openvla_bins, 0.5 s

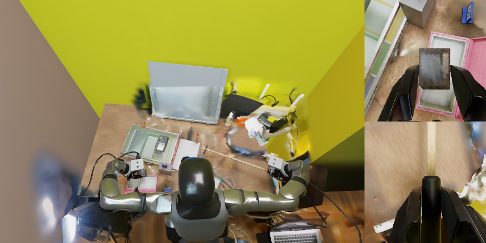R 431 245 1054, -36 31 88, 41 -79 45, 18. L -204 252 1073, 52 35 78, 17 85 -50, 36. Camera 1156, -2 -50 -87

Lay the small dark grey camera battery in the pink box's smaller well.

128 128 128 128 128 128 0 116 141 135 128 135 140 0
